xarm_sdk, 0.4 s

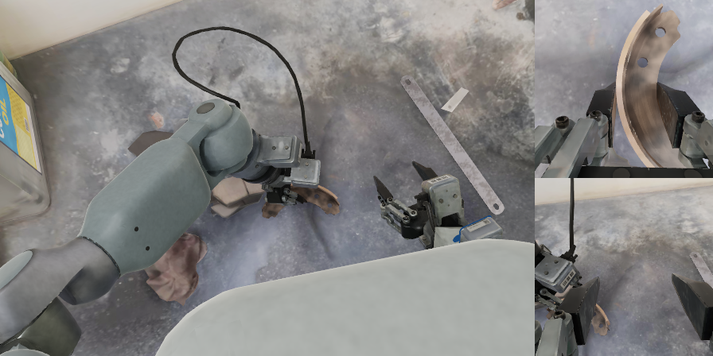R 303 -204 229, 80 17 -57, 17 -98 -6, 62. L 347 -86 28, -14 -43 -89, -95 30 1, 31. Camera 86 32 1212, 24 -5 -97, -20 -98 0
right.set_servo_cartesian([303.2, -204.1, 229.0, -174.5, -54.9, 5.5])
right.set_gripper_position(520)
left.set_servo_cartesian([347.0, -86.4, 27.8, 179.6, -26.8, -107.3])
left.set_gripper_position(257)

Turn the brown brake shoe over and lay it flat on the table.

right.set_servo_cartesian([307.2, -201.2, 227.0, -157.0, -53.0, -5.4])
right.set_gripper_position(483)
left.set_servo_cartesian([353.5, -92.7, 83.5, 177.8, -35.9, -102.5])
left.set_gripper_position(0)
